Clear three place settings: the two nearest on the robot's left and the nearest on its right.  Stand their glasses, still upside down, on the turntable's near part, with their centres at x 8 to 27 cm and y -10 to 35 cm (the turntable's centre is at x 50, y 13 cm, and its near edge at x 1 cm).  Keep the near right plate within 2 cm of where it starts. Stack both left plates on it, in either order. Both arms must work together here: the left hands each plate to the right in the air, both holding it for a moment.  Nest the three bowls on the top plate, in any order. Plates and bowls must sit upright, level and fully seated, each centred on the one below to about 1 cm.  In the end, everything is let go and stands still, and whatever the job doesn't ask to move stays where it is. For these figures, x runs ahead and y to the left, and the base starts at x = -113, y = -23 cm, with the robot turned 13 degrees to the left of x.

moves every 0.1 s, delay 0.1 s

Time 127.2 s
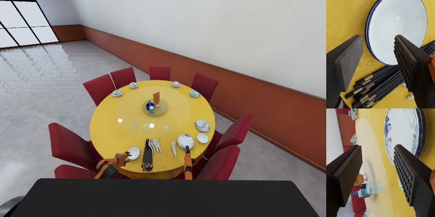C543 R553710351517534593494594467035e569647211 L435721335514588545526453585035e395652226 E500543

L499500496
L499500496501500499500
L498501496
L498501496501500500500
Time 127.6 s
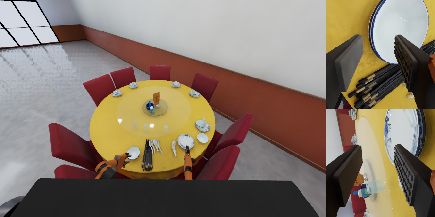C543 R553710351517534593494594467035e569647211 L434721334514588546525452584035e394652223 E500543

L499500496
L499501496501500500500
L499501496
L499501496501500499500
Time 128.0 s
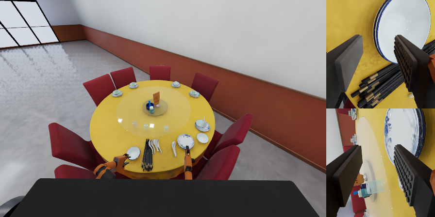C543 R553710351517534593494594467035e569647211 L434722332514587547526451583035e394652221 E500543

L499500496
L499500497
hold
hold
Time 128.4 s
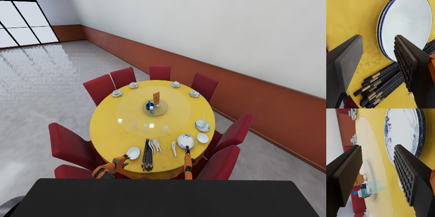C543 R553710351517534593494594467035e569647211 L433722331515587548525450583035e393651219 E500543

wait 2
L500505503501500500493
L501511506501500500493
L502512507500500500494
L502511507
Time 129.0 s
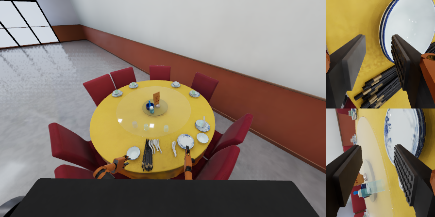C543 R553710351517534593494594467035e569647211 L433726332515587548525450583028e393651220 E500543

L502511508
L502512508
L502509507
L502509507
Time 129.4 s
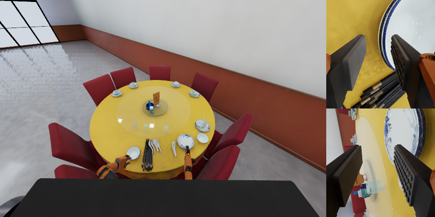C543 R553710351517534593494594467035e569647211 L434730335515586548525450583028e394652223 E500543

L502512507
L502510506
L501504503500500500491
L500500501500500500491
